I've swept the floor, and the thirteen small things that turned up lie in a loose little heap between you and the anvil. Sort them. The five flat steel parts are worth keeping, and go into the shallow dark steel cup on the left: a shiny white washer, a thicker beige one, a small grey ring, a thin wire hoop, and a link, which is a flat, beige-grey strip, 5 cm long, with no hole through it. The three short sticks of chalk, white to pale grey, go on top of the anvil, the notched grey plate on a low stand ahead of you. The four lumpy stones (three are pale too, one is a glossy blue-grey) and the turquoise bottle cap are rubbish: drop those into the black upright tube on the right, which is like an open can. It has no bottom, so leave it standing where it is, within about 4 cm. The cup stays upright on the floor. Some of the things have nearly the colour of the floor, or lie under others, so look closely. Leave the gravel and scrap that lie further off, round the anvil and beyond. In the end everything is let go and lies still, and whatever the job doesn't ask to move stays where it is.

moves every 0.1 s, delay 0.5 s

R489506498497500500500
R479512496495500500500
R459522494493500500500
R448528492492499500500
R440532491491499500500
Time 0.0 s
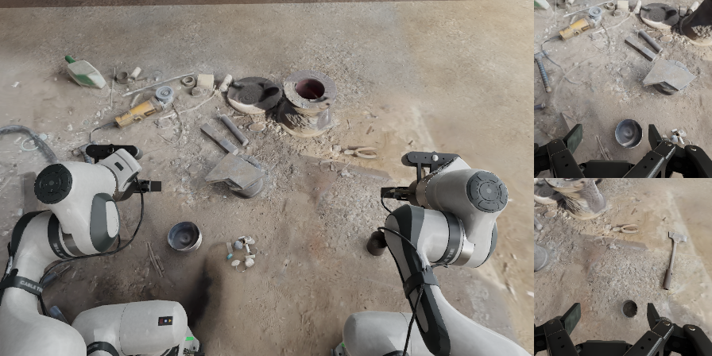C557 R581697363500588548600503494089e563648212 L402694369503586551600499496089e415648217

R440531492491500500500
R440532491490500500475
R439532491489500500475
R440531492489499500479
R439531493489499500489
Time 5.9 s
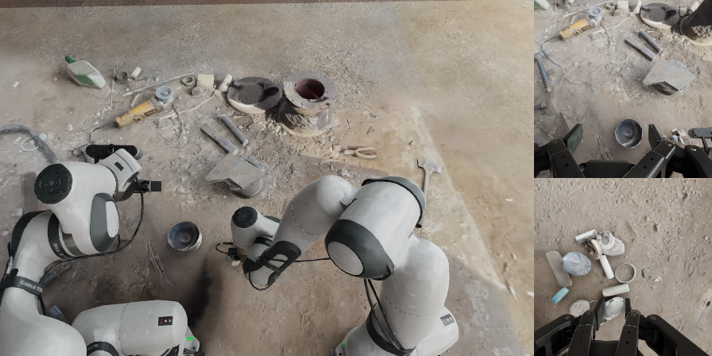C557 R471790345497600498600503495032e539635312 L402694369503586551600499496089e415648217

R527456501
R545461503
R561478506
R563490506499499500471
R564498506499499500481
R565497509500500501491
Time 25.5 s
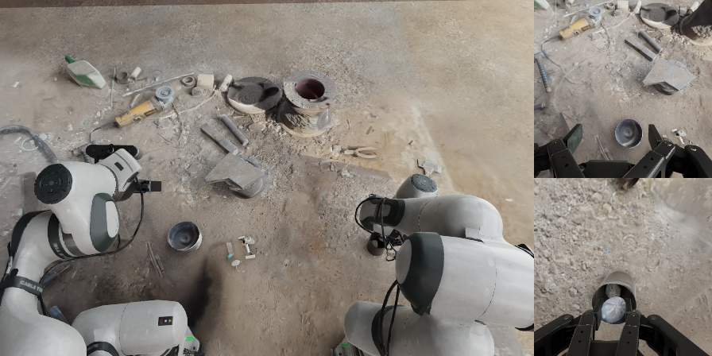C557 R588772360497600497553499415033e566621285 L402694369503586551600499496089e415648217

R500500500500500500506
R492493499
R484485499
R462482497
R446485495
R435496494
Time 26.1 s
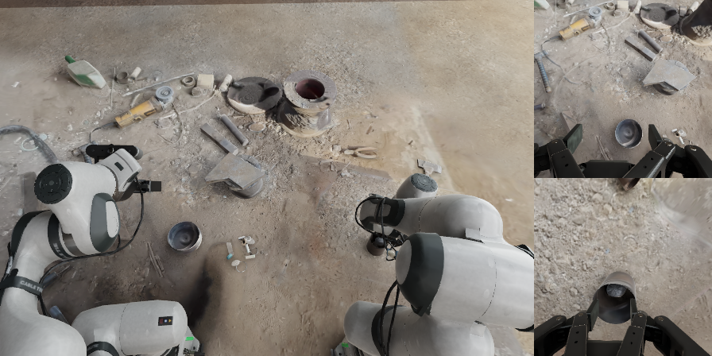C557 R588772361497600497553499415046e566621284 L402694369503586551600499496089e415648217

R435501495500499500500
R436505495
R435505496501499500500
R435506496501499501477
R435506496500499501477
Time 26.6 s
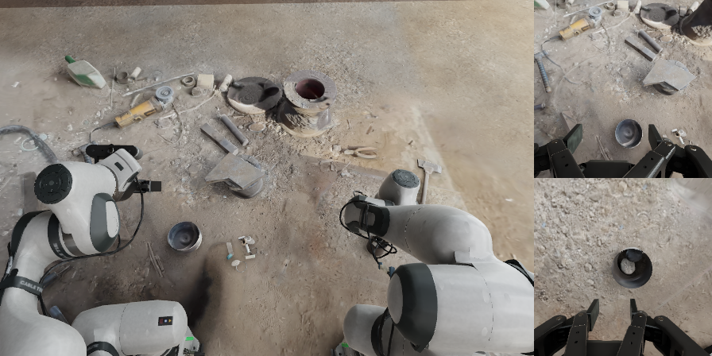C557 R570765359497600497554499416046e560621275 L402694369503586551600499496089e415648217

R435506497500499501481
R435505497500499500491
R435506496500499500500
R436506497500498500500
R435506498
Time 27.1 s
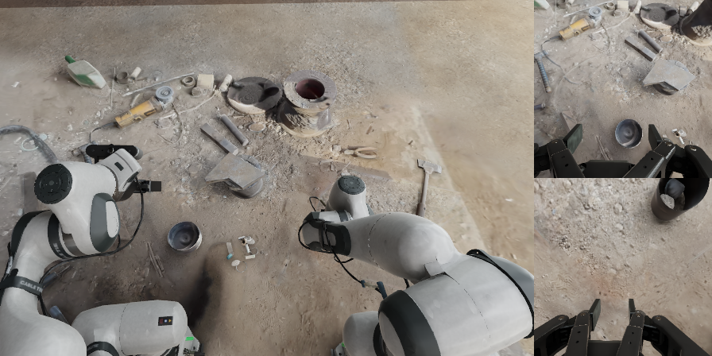C557 R536767356498600497557499418037e556621274 L402694369503586551600499496089e415648217

R436506497500499500500
R435505497500498500500
R435505497
R437508497500499500500
R438512497
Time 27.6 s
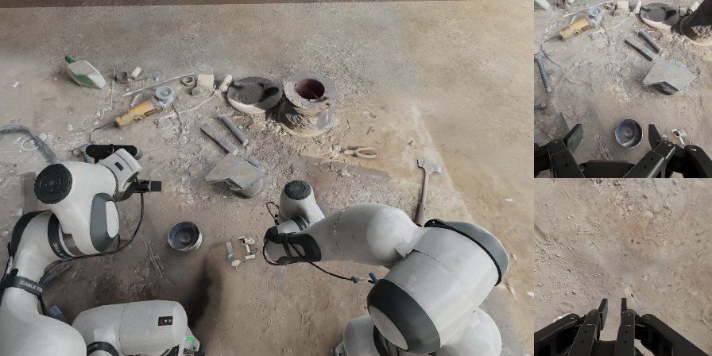C557 R505769354497600497559499419023e552622283 L402694369503586551600499496089e415648217

R450518498500499499500
R461522500
R478520502
R487516501500499501500
R495507501
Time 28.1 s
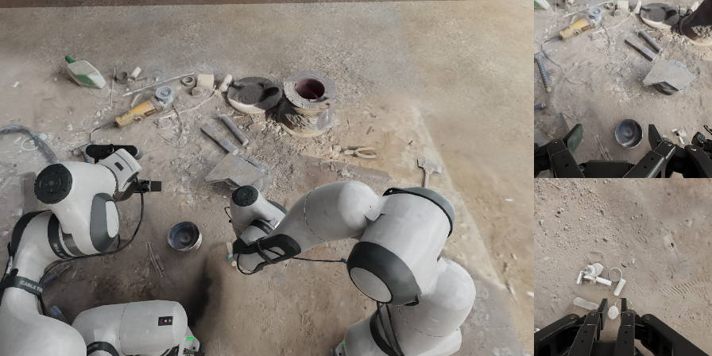C557 R468773351497600497562500422023e544629303 L402694369503586551600499496089e415648217

R498502501
hold
hold
hold
R500504500
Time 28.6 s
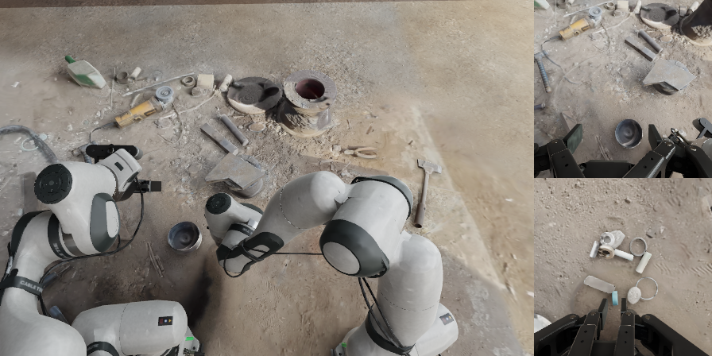C557 R454781351497600497563499423023e536637315 L402694369503586551600499496089e415648217

R500507499
R499507500
R498506500
R499506501
R499506500
R499507501
R499507501
R498506500
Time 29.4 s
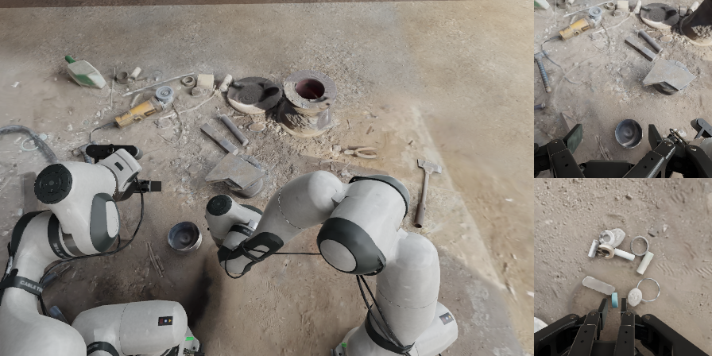C557 R453784350497600497564499423023e535639316 L402694369503586551600499496089e415648217

R498504500
R499503501
R500504501
R499505500
R498505500
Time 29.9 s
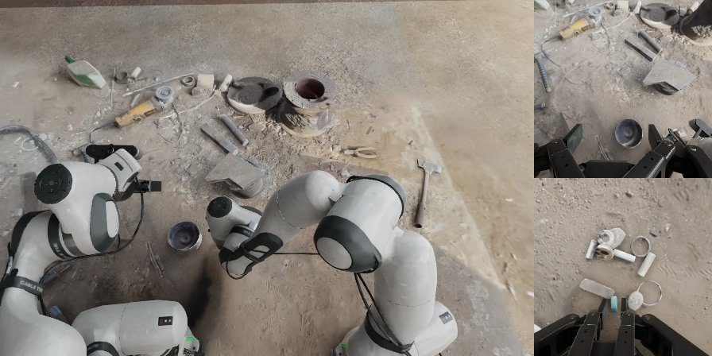C557 R453787350497600497564499423023e534640318 L402694369503586551600499496089e415648217

R499504501
R499504501
R499504501
R499503500501501500477
R499501500501501500477
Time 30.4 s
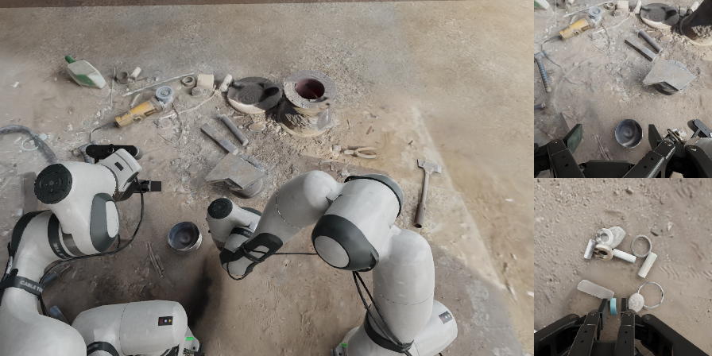C557 R453788350497600497564499423023e533641318 L402694369503586551600499496089e415648217

R499500500500500500481
R500500501500500500491
R500500501500500500494
R500500499500500500494
R499500499500500500494
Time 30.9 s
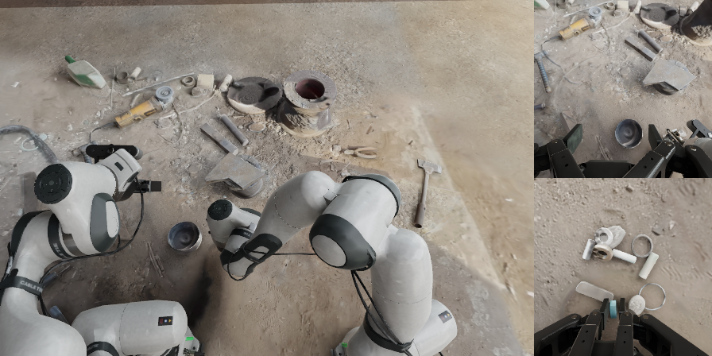C557 R453790350497600497563499423014e532642319 L402694369503586551600499496089e415648217

R500491500
R500483500
R505466500
R508457499
R530457501
R548464502
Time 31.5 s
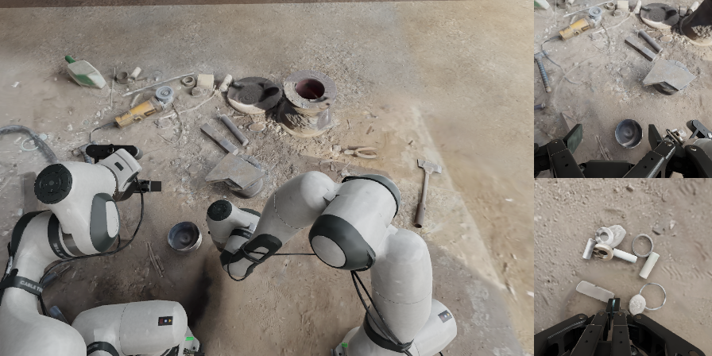C557 R453790350497600498563500423006e533641318 L402694369503586551600499496089e415648217

R564481503
R565491503
R565498502
R565497504
R565496504
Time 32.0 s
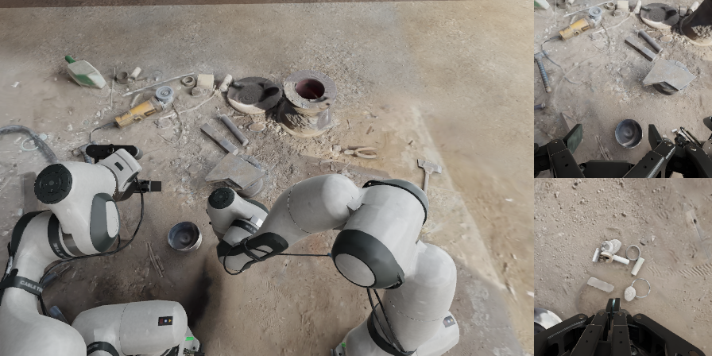C557 R460772352498600498563500422006e541632307 L402694369503586551600499496089e415648217

R565496504
R566497504
R565496504
R565496504
R565496504
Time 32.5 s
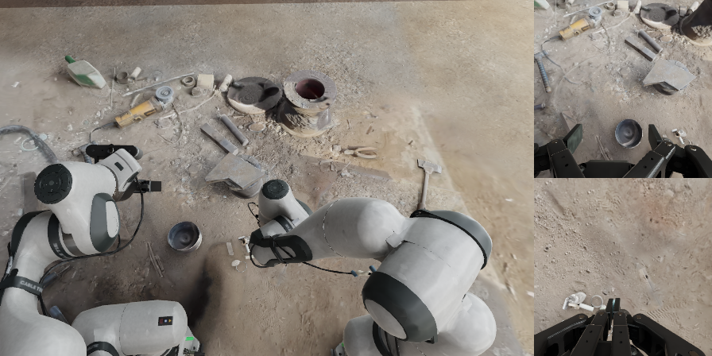C557 R495767354498600497563499422006e550623287 L402694369503586551600499496089e415648217

R566497504
R566497505
R566496505
R566496505
R565500504
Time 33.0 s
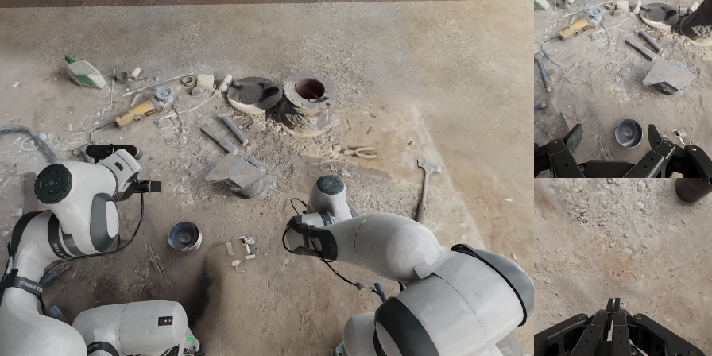C557 R529766356497600498563500422006e555621273 L402694369503586551600499496089e415648217

R564504505
R552513505
R542518505
R524518503
R516513502
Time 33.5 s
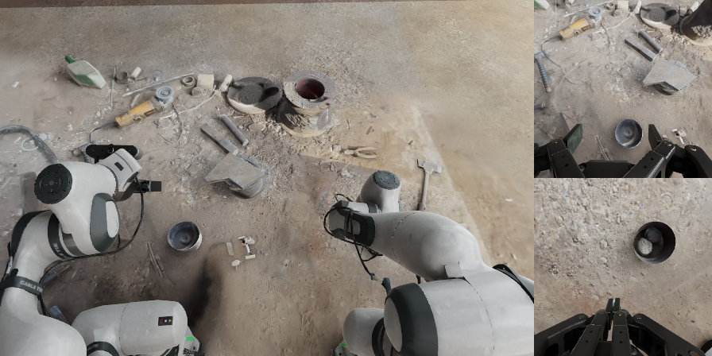C557 R561764359497600498563500422006e558621271 L402694369503586551600499496089e415648217

R506505502
R503501501
hold
hold
hold
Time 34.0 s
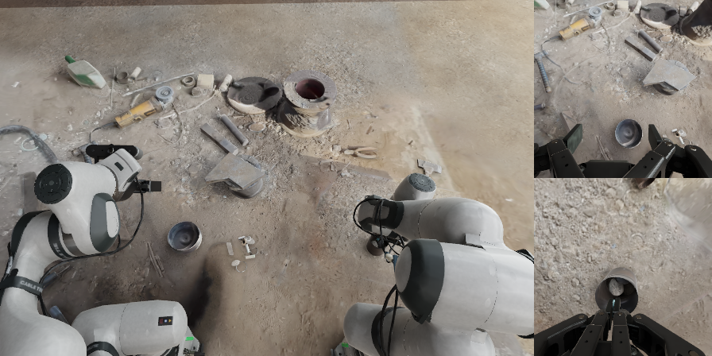C557 R586771360497600497563500422006e565621282 L402694369503586551600499496089e415648217

R500500500500500500514
R500500500500500500513
R500500500500500500512
hold
R491492499
R482483497
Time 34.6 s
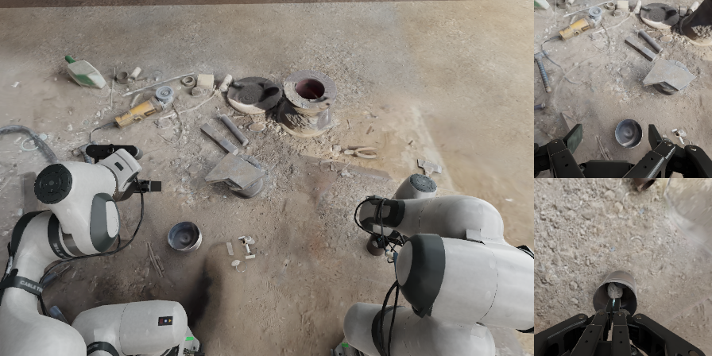C557 R587772361497600498563500423006e566621284 L402694369503586551600499496089e415648217

R457482494
R440487491
R429499491500502500500
R431503491500503500500
R432506491500503500500
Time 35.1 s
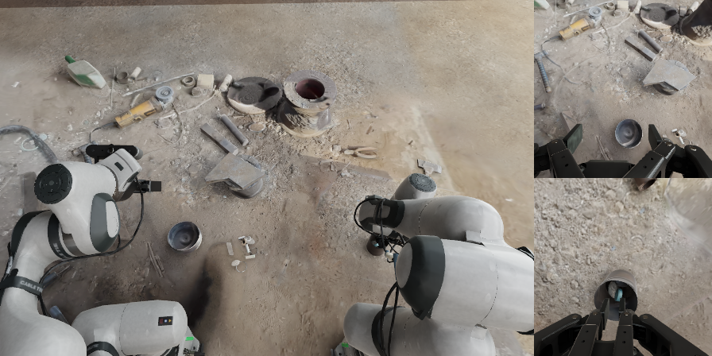C557 R585770360497600497563500423018e565621282 L402694369503586551600499496089e415648217

R431506492500504500500
R431507492500504500518
R430508493500504501518
R430507493500505501515
R430507492500505500505
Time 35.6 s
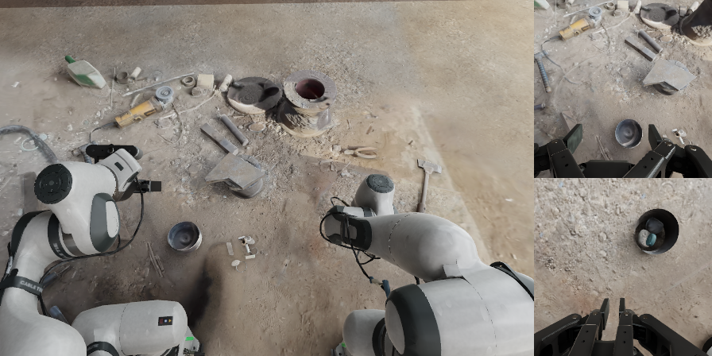C557 R554766356498600497562499421018e558621271 L402694369503586551600499496089e415648217

R431506493500504500500
R431507493500504500500
R432507493500504500500
R430507492500504500500
R431510492500504500500
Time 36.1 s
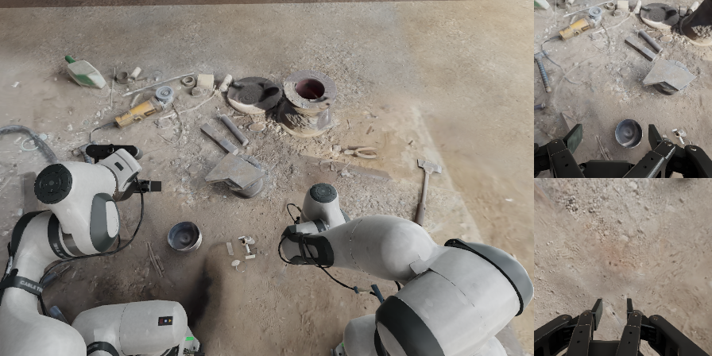C557 R518769351497600497556499417037e554621277 L402694369503586551600499496089e415648217

R433513493500504500500
R446521495500503499500
R457526497500503499500
R475524499
R485519500
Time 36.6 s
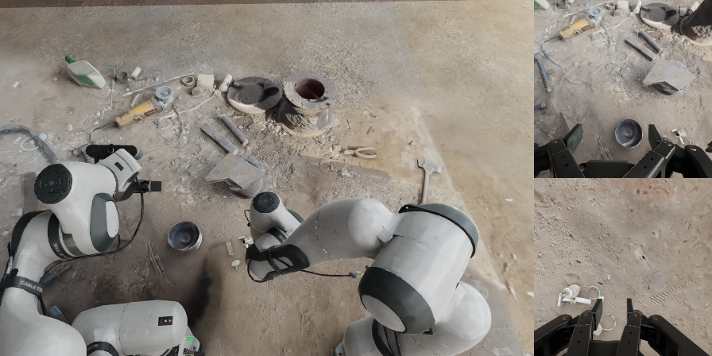C557 R481773347497600498550499414037e547625293 L402694369503586551600499496089e415648217

R495508501
R497502500
R498499499
hold
hold
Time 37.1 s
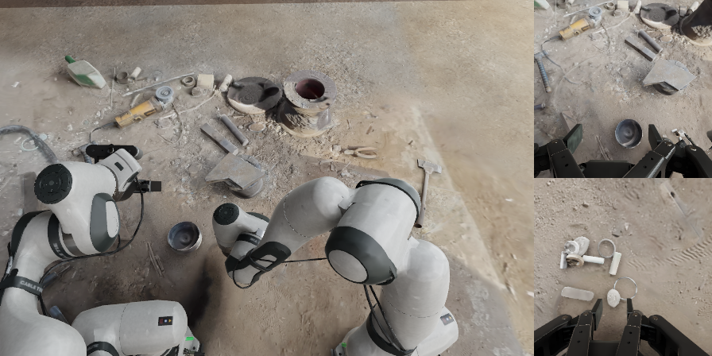C557 R459783344498600497546499411037e537635311 L402694369503586551600499496089e415648217

hold
R499503499
R499506500
R499506501
R498506502500501501500
R498506501
R499505500
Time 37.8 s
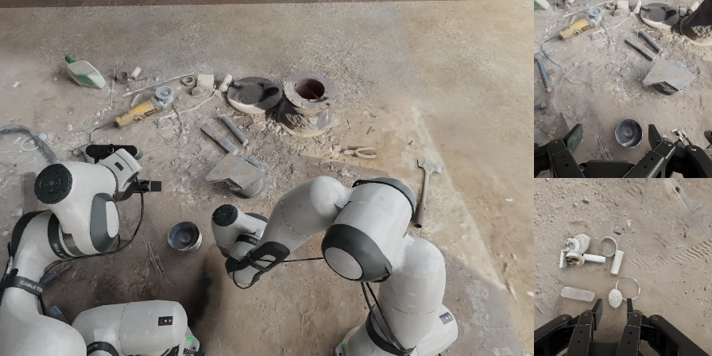C557 R458785344498600498546499411037e536636313 L402694369503586551600499496089e415648217

R499506500
R499507502
R498506501
R498505501
R499503501
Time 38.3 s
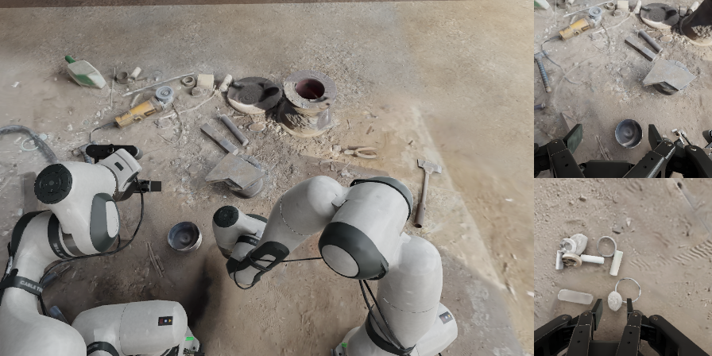C557 R458787344498600497545499411037e535637314 L402694369503586551600499496089e415648217

R499503500
R499503500
R499503501
R499504501
R499504501
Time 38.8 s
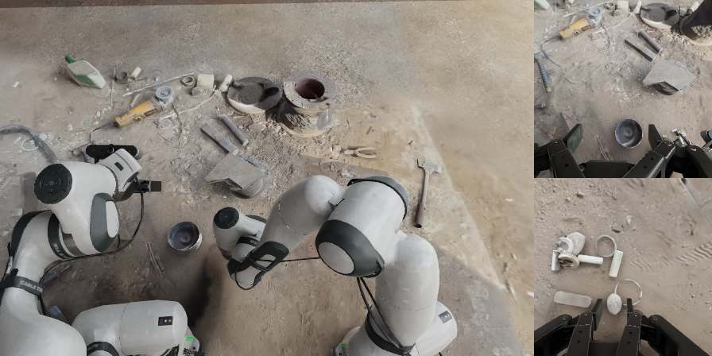C557 R458789344497600497545499411037e534638315 L402694369503586551600499496089e415648217

R498503501
R499503501
R499503500
R499504500
R499503501
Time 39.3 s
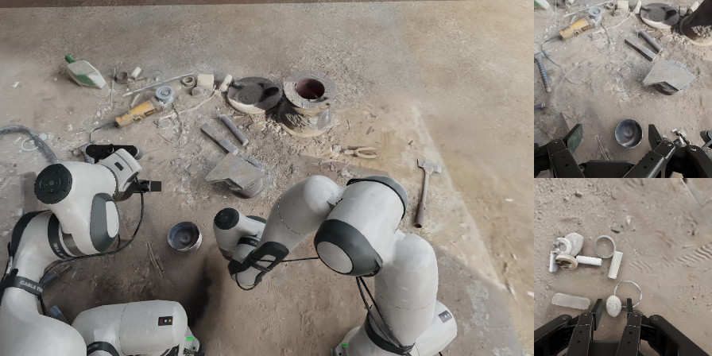C557 R458790344498600497545499411037e534639316 L402694369503586551600499496089e415648217

R499504501
R499505501
R500500500
hold
hold
